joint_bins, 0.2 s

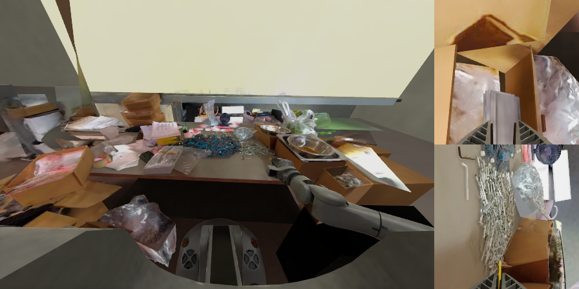R joints -88 -68 -32 -130 -20 -52 -5, 358 -321 106, 95 -7 -30, 30 -9 95, 1. L joints 160 42 -40 -133 -117 -11 53, -14 593 -24, 38 42 -82, 92 -24 31, 18. Base. Camera -236 23 564, 86 0 -51, 0 -100 0

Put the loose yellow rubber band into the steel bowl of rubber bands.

130 127 129 127 130 126 134 3 128 128 128 128 128 128 128 44 128 128 128
